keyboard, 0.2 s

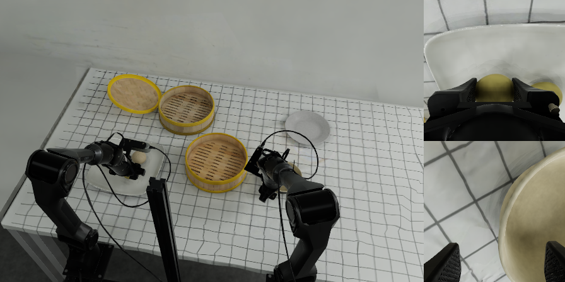R 203 1058 684, 19 94 28, 52 -34 78, 52. L -278 1097 763, 8 94 32, -97 -1 26, 46. Camera 1137, 0 77 64, 100 0 0

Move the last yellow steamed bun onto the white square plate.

R> x1 L> f4 x4
